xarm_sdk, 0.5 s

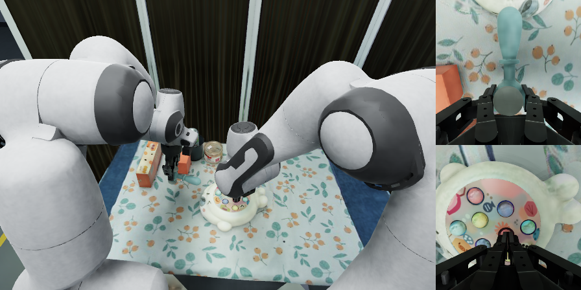R 402 -25 69, 0 -1 -100, -24 -97 1, 2. L 477 216 104, -15 6 -99, -97 17 16, 34. Camera -134 37 822, 73 1 -68, 3 -100 1
right.set_servo_cartesian([401.8, -25.4, 68.6, 179.5, -0.2, -13.7])
right.set_gripper_position(16)
left.set_servo_cartesian([476.7, 216.1, 104.2, 170.8, 1.8, -100.1])
left.set_gripper_position(338)

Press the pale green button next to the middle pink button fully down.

right.set_servo_cartesian([409.7, -56.6, 92.0, 179.7, -0.2, -14.3])
right.set_gripper_position(4)
left.set_servo_cartesian([451.9, 178.2, 122.6, 156.1, -5.2, -78.9])
left.set_gripper_position(2)
